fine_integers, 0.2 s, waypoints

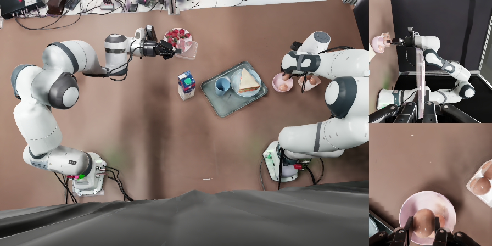R 423 -605 106, -1 0 -100, -42 -91 0, 34. L 470 -2 333, -24 -96 10, 3 9 100, 9. Camera -143 3 1304, 26 -1 -97, -6 -100 -1
42300,-60493,10637,-30685,6678,103,3400,47008,-213,33262,14647,-1773,-2068,887

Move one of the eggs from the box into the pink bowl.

42305,-60395,8451,-30680,6686,66,22,47027,-209,33261,14651,-1769,-2071,0
